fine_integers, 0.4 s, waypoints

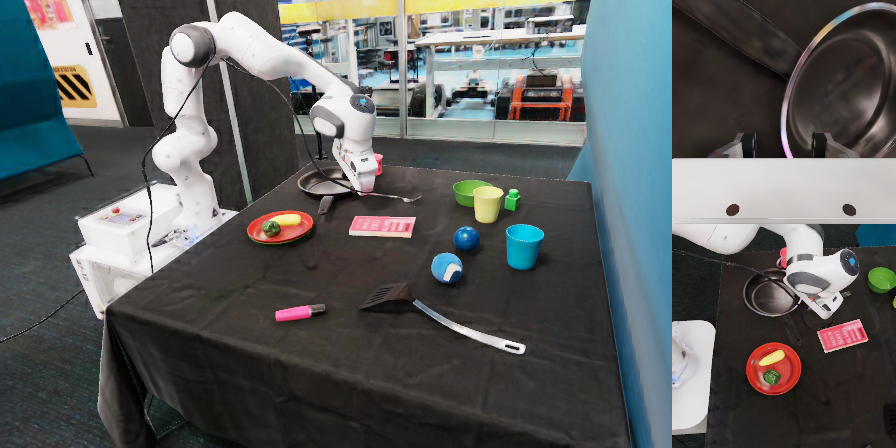R 497 133 80, -32 28 -91, -70 58 42, 49. Camera 1009 -917 558, -42 78 -47, 90 44 -9
49659,13250,8008,12412,-26306,-5861,4851

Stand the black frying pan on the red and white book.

48099,14667,3407,12333,-26347,-5847,4834
